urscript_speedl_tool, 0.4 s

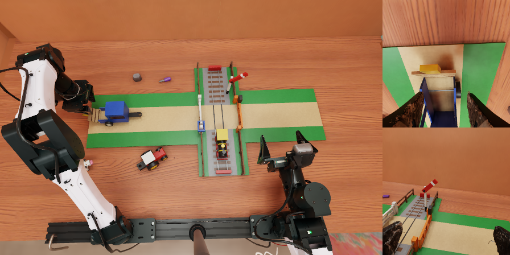R 256 612 190, -12 5 99, 99 -5 12, 96. L -355 713 337, 15 99 -2, 2 1 100, 50. Camera 795, 0 94 34, 100 0 0

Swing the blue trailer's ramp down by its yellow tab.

speedl(in_tool([0.000, 0.000, 0.000, 0.00, 0.00, 0.00]), a=5) # right
rq_move(1) # right
speedl(in_tool([0.005, -0.002, 0.031, -0.10, 0.78, -0.08]), a=5) # left
rq_move(116) # left
